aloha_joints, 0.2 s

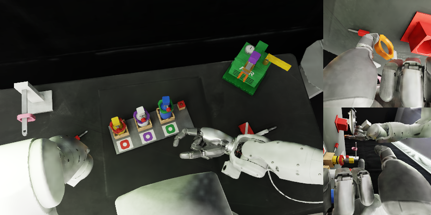R joints 83 -64 -29 110 -27 -6 24, 322 -59 173, -25 97 1, -79 -20 58, 38, tips -54 -71 200, -51 -118 200, -27 -76 100, -7 -79 93, 14 -82 84. L joints 134 -2 -93 110 39 -42 -23, 392 325 81, 0 0 -100, 14 99 0, 43, tips -50 69 197, -49 124 198, -26 77 98, -6 78 94, 16 80 88. Camera 170 25 1028, 32 -6 -94, -18 -98 0
[2.346, -0.040, -1.621, 1.920, 0.677, -0.736, -0.404, 0.44, -0.050, 0.069, 0.197, -0.049, 0.124, 0.198, -0.026, 0.077, 0.098, -0.006, 0.078, 0.094, 0.016, 0.080, 0.088, 1.452, -1.111, -0.498, 1.924, -0.471, -0.101, 0.424, 0.40, -0.054, -0.071, 0.200, -0.051, -0.118, 0.200, -0.027, -0.076, 0.100, -0.007, -0.079, 0.093, 0.014, -0.082, 0.084]

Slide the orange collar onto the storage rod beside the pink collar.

[2.407, -0.089, -1.738, 1.791, 0.643, -0.548, -0.488, 0.00, -0.050, 0.069, 0.197, -0.049, 0.124, 0.198, -0.026, 0.077, 0.099, -0.006, 0.078, 0.094, 0.016, 0.080, 0.088, 1.452, -1.111, -0.498, 1.924, -0.471, -0.101, 0.424, 0.43, -0.054, -0.071, 0.200, -0.051, -0.118, 0.200, -0.027, -0.076, 0.100, -0.007, -0.079, 0.093, 0.014, -0.082, 0.085]
